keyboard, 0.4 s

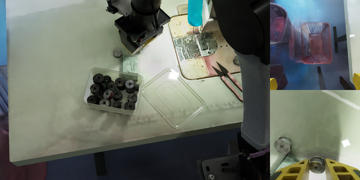R 6 697 436, -10 99 -8, 76 13 64, 19. L -469 411 302, -7 90 43, 99 0 16, 94. Camera 717, 0 91 42, 100 0 0

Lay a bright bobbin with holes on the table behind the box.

R> f2 s2 x4
